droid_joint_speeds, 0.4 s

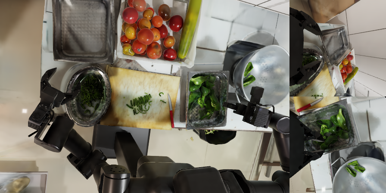R joints 55 -89 -51 -112 -152 59 -69, 313 -414 258, 4 -9 -99, -13 -99 8, 38. L joints 4 8 48 -129 -30 47 -91, 370 443 272, 75 -32 -59, -38 -92 2, 103. Camera 385 339 1195, -8 -26 -96, 14 -96 25

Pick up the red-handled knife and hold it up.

[0.08, -0.20, 0.06, -0.21, -0.19, -0.20, -0.08, 0.63, 0.00, 0.00, 0.00, 0.00, 0.00, 0.00, 0.00, 0.00]
